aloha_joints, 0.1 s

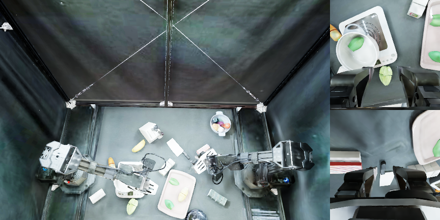R joints -8 -8 54 -26 20 -117, 79 -156 56, 21 39 -89, -69 71 15, 30. L joints -13 9 7 4 82 -85, -77 121 152, 10 10 -99, -33 -94 -13, 42. Camera -228 13 1254, 45 -1 -89, 2 -100 1
[-0.227, 0.151, 0.130, 0.062, 1.423, -1.492, 0.64, -0.145, -0.145, 0.944, -0.447, 0.356, -2.047, 0.46]

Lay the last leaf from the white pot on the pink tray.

[-0.232, 0.102, 0.197, 0.095, 1.418, -1.320, 0.65, -0.145, -0.145, 0.944, -0.447, 0.356, -2.047, 0.45]
